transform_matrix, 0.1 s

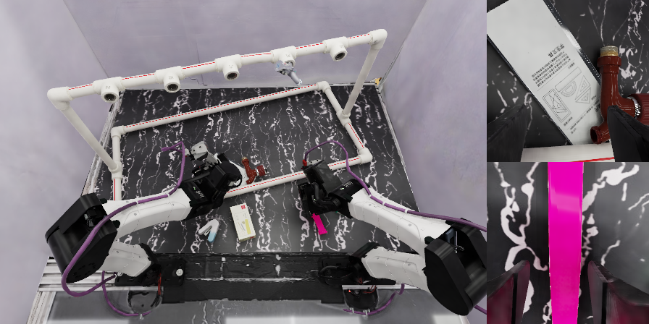R 195 -194 25, 40 11 -91, 26 -97 0, 44. L 294 89 89, 86 1 -51, 28 -85 45, 58. Camera -121 22 852, 51 1 -86, 0 -100 -1
right matrix: 0.878 0.261 0.402 0.195 0.237 -0.965 0.107 -0.194 0.416 0.001 -0.909 0.025; gripper: 0.044
left matrix: 0.430 0.280 0.858 0.294 0.532 -0.847 0.010 0.089 0.729 0.452 -0.513 0.089; gripper: 0.058

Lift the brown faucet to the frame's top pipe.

right matrix: 0.870 0.280 0.405 0.196 0.251 -0.960 0.123 -0.192 0.423 -0.005 -0.906 0.051; gripper: 0.045
left matrix: 0.414 0.269 0.870 0.314 0.554 -0.832 -0.007 0.071 0.722 0.485 -0.494 0.103; gripper: 0.032
